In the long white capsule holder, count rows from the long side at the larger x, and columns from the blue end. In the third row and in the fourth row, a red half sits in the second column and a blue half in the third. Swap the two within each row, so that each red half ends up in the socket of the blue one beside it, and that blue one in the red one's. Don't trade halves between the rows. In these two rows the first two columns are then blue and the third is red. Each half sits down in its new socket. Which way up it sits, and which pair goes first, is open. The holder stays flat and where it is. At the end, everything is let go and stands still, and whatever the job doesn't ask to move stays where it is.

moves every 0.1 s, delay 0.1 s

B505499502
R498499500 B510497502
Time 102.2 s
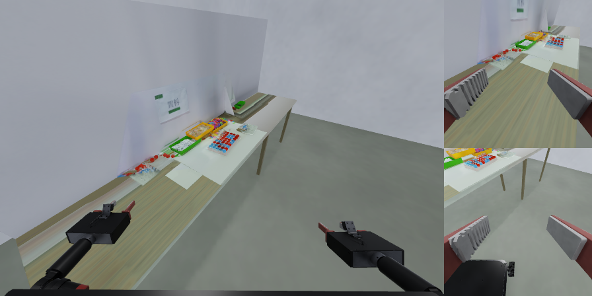C538 R605643318498561579600500502070e621626195 L405640337500534594600501500070e404632198 E500537

R498499500 B514496503
R497499500 B517495503
R497499500 B518494503
R498499501 B518494504
B519494504
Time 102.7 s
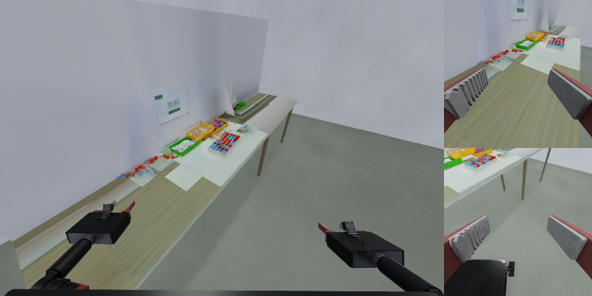C538 R600644316499561579600500501070e614626193 L400641339501534594600501498070e397632200 E500537

B519494503
B519494503
B518494503
B518494503
B518494504
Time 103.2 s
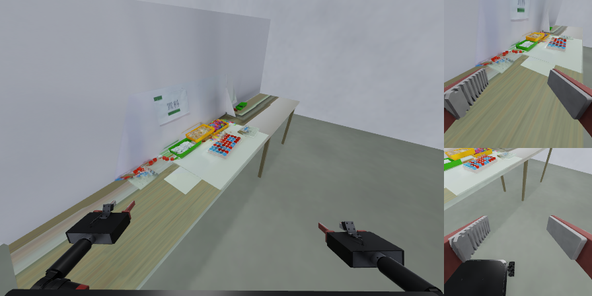C538 R601646319498561579600500502070e617628196 L401643339500534594600501500070e400634199 E500537

B518494504
B518494503
B518494503
B518494503
B518494504
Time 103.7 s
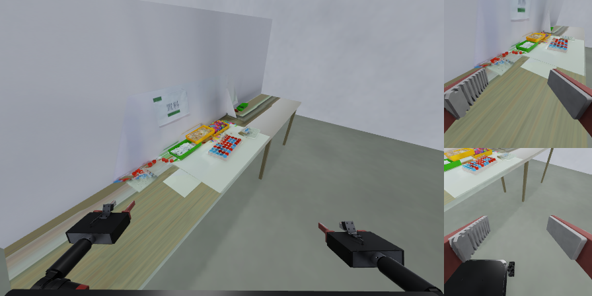C538 R598648314498561579600500502070e614631191 L398646334500534594600501500070e396637194 E500537

B519494504
B519494504
B519494504
B518494503
B518494503
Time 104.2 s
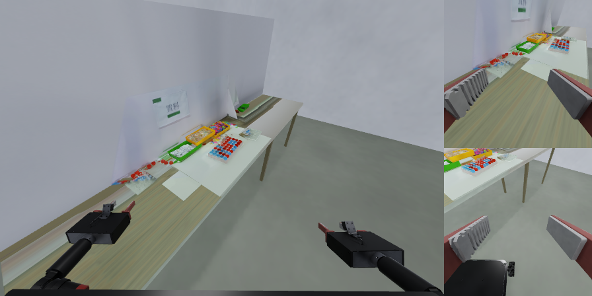C538 R597640314499561579600500501070e611623191 L397637336501534594600501499070e394629196 E500537

B518494503
B518494503
B518494504
B518494504
B518494503
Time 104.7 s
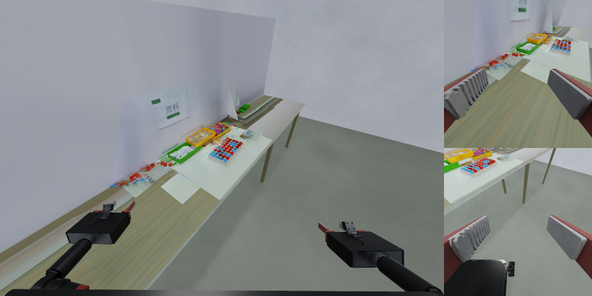C538 R600642316499561579600500501070e614625193 L400639339501534594600501499070e397631199 E500537

B518494503
B518494503
B518494504
B518494504
B519494504
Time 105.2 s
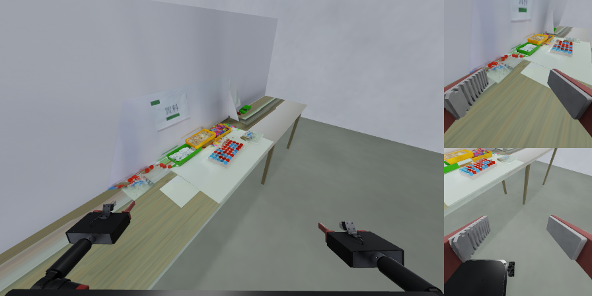C538 R600646317499561579600500501070e615628194 L400643339501534594600501499070e398634199 E500537

B519494504
B519494503
B518494503
B518494503
B518494503
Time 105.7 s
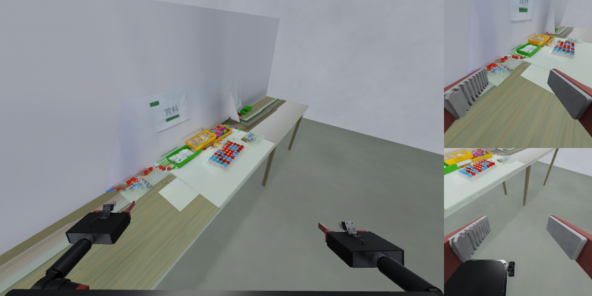C537 R600641319498561579600500502070e616623196 L400638338500534594600501500070e398629199 E500537

B518494504
B518494504
B518494503
B518494503
B518494503
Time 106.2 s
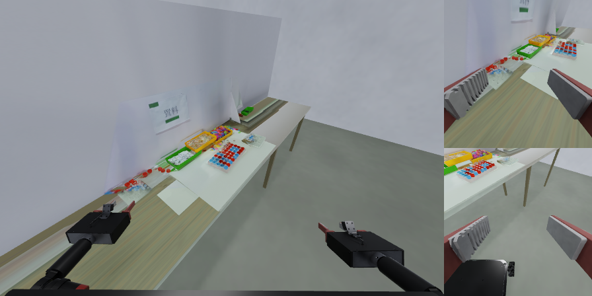C537 R594640321500561579600500500070e607623198 L394638345502534594600501498070e390629205 E500537

B518494504
B519494504
B519494503
B519494503
B518493504
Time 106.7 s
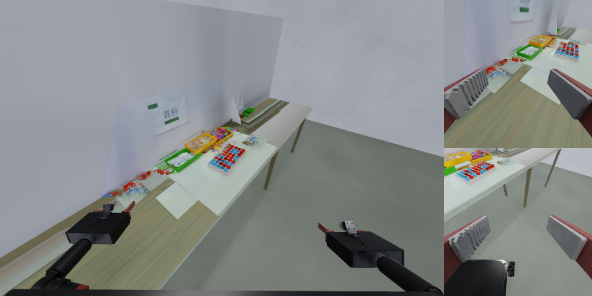C538 R600637320498561579600500502070e616619197 L400634339500534594600501500070e398625200 E500537

B518493504
B518494503
B518494503
B518494503
B518494504
